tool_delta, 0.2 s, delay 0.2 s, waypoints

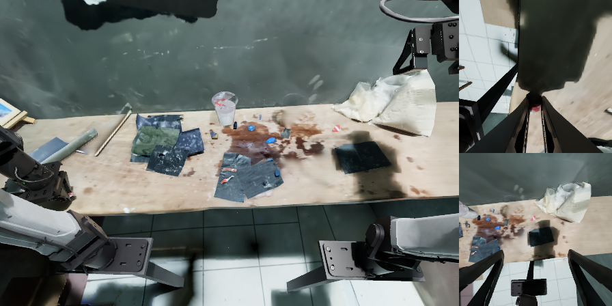R 358 239 356, 2 87 49, 100 0 -4, 98. L -469 529 245, 1 100 0, -22 0 97, 20. Camera 559, -3 81 58, 100 3 0

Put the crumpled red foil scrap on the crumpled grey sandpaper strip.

R500500500 L387479462500500526494
